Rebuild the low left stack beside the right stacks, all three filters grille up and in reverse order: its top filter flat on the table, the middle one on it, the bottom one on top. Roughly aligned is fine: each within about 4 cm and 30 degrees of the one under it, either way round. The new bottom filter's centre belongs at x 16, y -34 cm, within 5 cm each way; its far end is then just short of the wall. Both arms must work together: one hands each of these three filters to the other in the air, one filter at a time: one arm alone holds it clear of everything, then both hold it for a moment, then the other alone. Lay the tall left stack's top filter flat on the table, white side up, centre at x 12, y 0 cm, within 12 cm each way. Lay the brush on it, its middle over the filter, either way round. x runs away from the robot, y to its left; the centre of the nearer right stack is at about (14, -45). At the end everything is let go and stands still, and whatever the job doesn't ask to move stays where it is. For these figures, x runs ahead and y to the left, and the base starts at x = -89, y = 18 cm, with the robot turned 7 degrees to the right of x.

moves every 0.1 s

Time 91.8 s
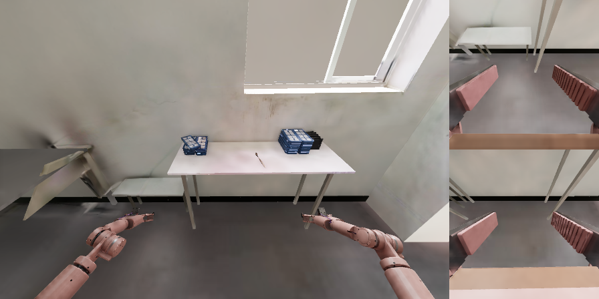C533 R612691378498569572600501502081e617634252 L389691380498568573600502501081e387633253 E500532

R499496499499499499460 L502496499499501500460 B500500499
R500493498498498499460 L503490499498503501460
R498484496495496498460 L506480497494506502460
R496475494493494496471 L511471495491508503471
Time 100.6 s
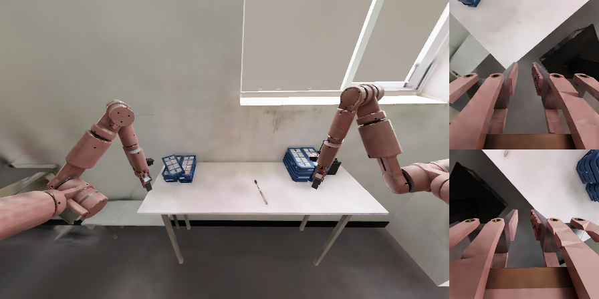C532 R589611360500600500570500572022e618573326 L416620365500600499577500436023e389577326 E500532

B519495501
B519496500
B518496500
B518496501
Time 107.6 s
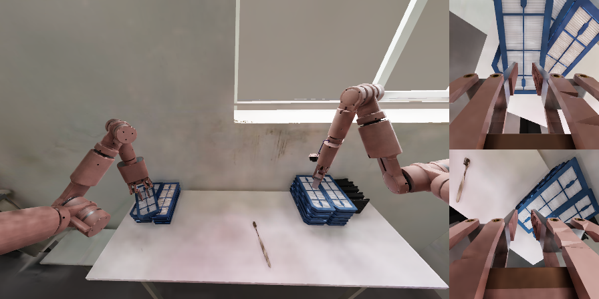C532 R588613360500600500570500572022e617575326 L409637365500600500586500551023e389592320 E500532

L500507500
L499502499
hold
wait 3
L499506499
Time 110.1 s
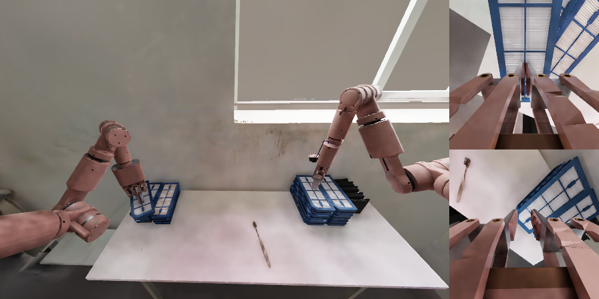C532 R588614360500600500570500572022e618574326 L408634359499600500588501548002e388595319 E500532

L516482488500520500499e495488507
L524489490500529500499e492487508
L528495492500537500499
R495500500500502501524e509491500 L536498492500535496499
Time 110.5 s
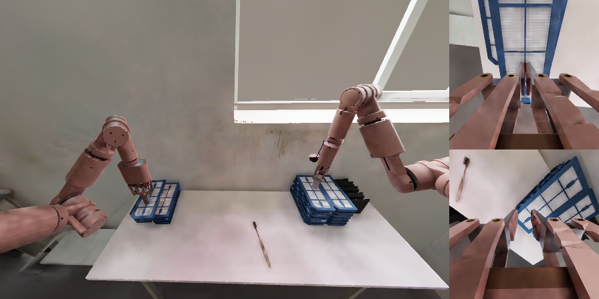C532 R588614360500600500569500572022e619573326 L418630355499600500600501508002e388590321 E500532

R491500499499504502524e507491500 L542498493500531493499
R482498497499508503515 L545499494498518487499e499495503
R471498497499511505500 L546500494496506483499e496501499
R460497496498514507500 L543501495496502482499
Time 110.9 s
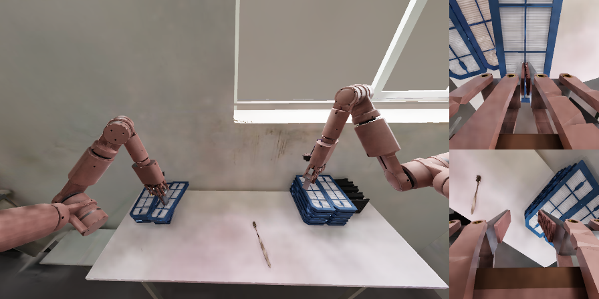C532 R580613359495600499578504563045e617572326 L438629352518598496596482479002e389589322 E500532

R452496494497517508500e480500503 L546501495496501480499
R448496494497518509500e480500502 L546501495495500480499
R449496494498519509500 L545501494495500480499
R447496493498519509500 L545500494495500480499
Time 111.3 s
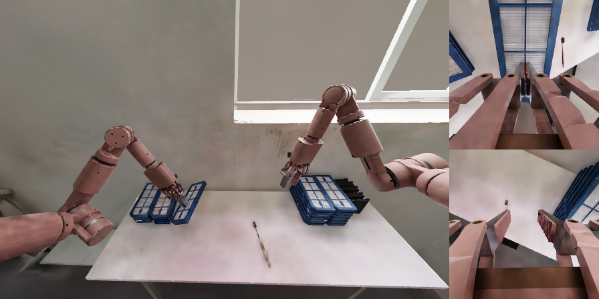C532 R558611357482598499591517537045e606573327 L459629350547587489585451480002e392596318 E500532

R446495493497518509500 L545501494495500481499
R447495494497518509500 L545501494495500481499
R447496494498519509500 L546501494495500480499
R448496493498518508500e477506494 L544501494495500480499
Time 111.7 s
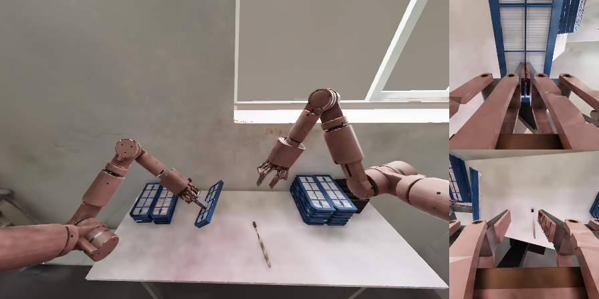C532 R532609355467594503595532503045e591578325 L482629348574565483563424484002e398605311 E500532

R449496493497517508500e478505493 L543501494495500481499
R459497494498514507500 L536501495495500485499
R466497494499511506500 L529500496496500488499
R478499496499507504500 L519499498498500491499
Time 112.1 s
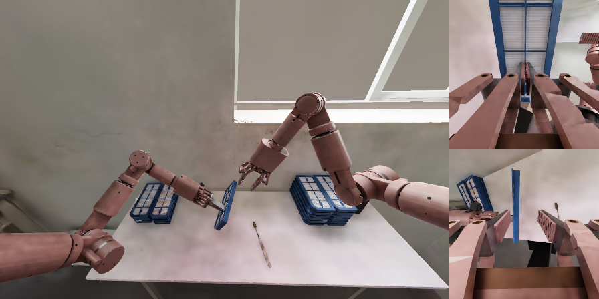C532 R516607353460591509589541483045e583580322 L496629346586546480545411489002e404610306 E500532

R487500497499504502500 L511500498499500495499
R493500498 L505501499
R497500498
hold
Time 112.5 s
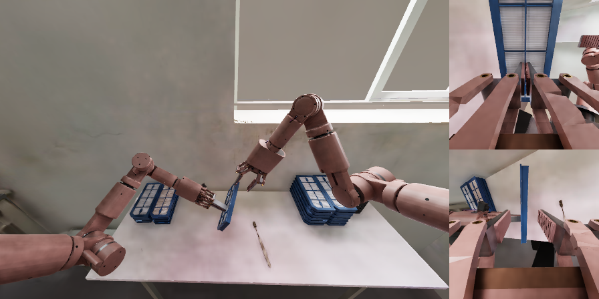C532 R514607353459591509588542480045e581580321 L498629345588543479542410490002e405611305 E500532

hold
hold
hold
R498504501
